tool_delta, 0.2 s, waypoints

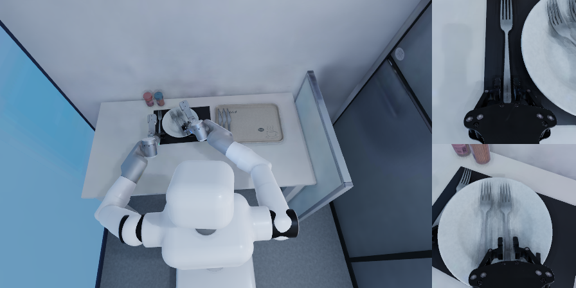R -173 1117 727, -36 71 61, 86 0 51, 18. L -333 1144 679, -7 70 71, 100 1 9, 21. Camera 1165, -1 88 47, 100 1 0

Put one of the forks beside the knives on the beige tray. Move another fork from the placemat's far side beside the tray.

R500501501500499500499 L496501502500500500499
